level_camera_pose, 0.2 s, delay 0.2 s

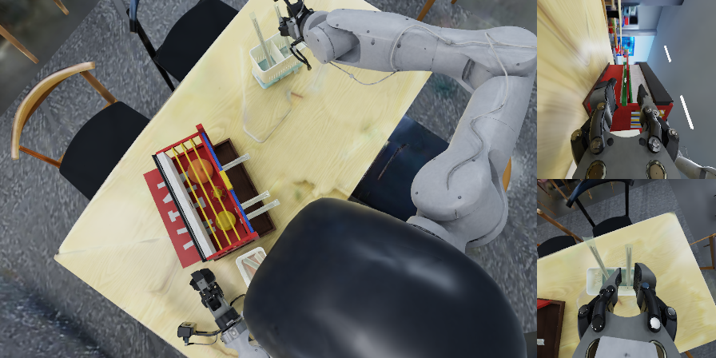R 45 977 574, -39 71 59, 83 0 55, 21. L -177 1081 -65, -59 1 81, 0 -100 1, 33. Camera 1179, 0 99 16, 100 0 0
R511744393461571559583500555021 L456770234441501581500400501033

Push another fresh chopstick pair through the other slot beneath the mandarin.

R511746394461571559583499556021 L456770234442501581500400501033
